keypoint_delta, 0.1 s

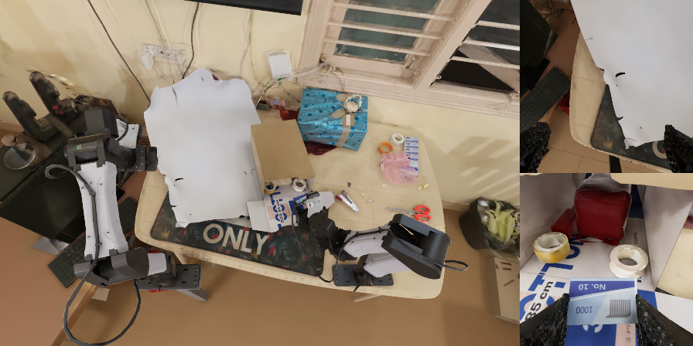R 175 913 402, -30 38 88, 95 1 33, 53. L -339 678 422, -1 89 45, 100 -1 3, 94. Camera 977, 2 87 50, 100 -2 0

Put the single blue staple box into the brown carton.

R460498516503471511492477506 L500500500
